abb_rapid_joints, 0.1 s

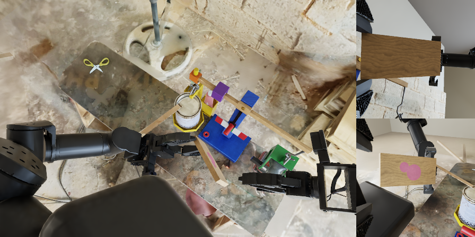R joints -53 -47 53 -84 -129 89 -9, 298 -79 360, -38 75 -55, 26 -48 -84, 82. L joints -7 41 -52 -79 -68 -21 68, 339 67 309, 49 -72 49, 19 -46 -87, 72. Camera 148 18 995, 29 21 -93, 58 -81 0
T_ROB_R: MoveAbsJ [-53.3,-46.7,52.5,-84.1,-128.7,89.1,-8.7], vmax, fine, tool0;
T_ROB_R: g_MoveTo 82.4;
T_ROB_L: MoveAbsJ [-7.3,40.9,-51.6,-79.4,-67.5,-21.3,67.6], vmax, fine, tool0;
T_ROB_L: g_MoveTo 72.0;

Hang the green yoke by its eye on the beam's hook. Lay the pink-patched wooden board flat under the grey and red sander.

T_ROB_R: MoveAbsJ [-54.7,-46.4,54.2,-83.9,-127.1,89.4,-5.8], vmax, fine, tool0;
T_ROB_R: g_MoveTo 82.0;
T_ROB_L: MoveAbsJ [-8.2,40.6,-51.8,-79.1,-68.8,-20.9,67.8], vmax, fine, tool0;
T_ROB_L: g_MoveTo 31.0;
